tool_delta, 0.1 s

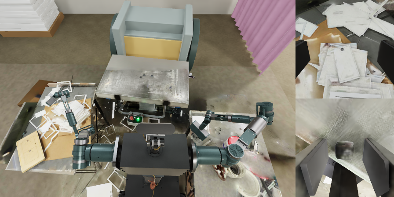R 391 1304 445, -9 99 -6, 59 1 -81, 36. L -844 1139 728, -57 75 35, 52 0 85, 73. Camera 1320, -1 84 54, 100 1 0

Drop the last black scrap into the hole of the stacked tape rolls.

R501499501499500500500 L500500500500500500501
